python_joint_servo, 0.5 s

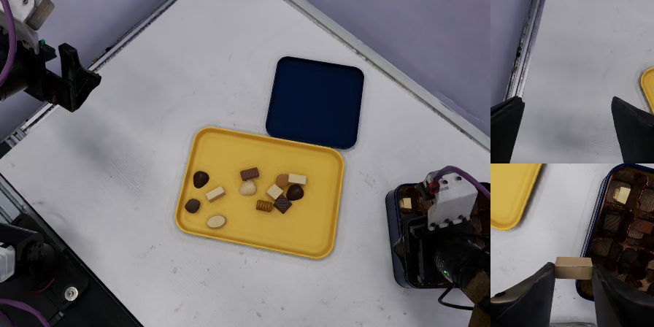R joints 12 121 109 -55 -26 -39, 455 -156 127, 26 49 -83, 84 -54 -6, 35. L joints 28 58 52 -27 14 9, 293 421 223, 84 17 -51, 20 -98 0, 86. Camera 247 -6 762, 19 20 -96, 68 -73 -2
right.servo_j([0.201, 2.114, 1.904, -0.959, -0.445, -0.683])
right.gripper.move(0.035)
left.servo_j([0.487, 1.005, 0.909, -0.466, 0.245, 0.150])
left.gripper.move(0.086)

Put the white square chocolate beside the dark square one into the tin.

right.servo_j([0.045, 2.076, 1.821, -0.841, -0.397, -0.619])
right.gripper.move(0.024)
